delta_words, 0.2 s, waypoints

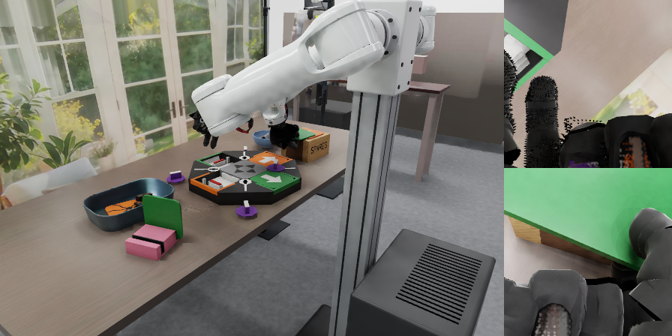R 180 456 1400, 86 22 46, 28 -96 -6, 3, tips 3 -147 188, 8 -143 176, 0 -131 118, 8 -123 102, 20 -127 101. L -148 427 1252, 1 100 0, -72 1 69, 19, tips -26 146 188, -11 161 180, -19 132 96, -3 134 89, 8 132 78. Camera 550, 0 38 92, 100 0 0

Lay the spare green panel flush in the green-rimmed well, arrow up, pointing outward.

R left 2 up 20 near 3 tipaway 0 close 3t500500500i500500500r500500500l500500500 L right 0 open 1t500500500i500500500m500500500
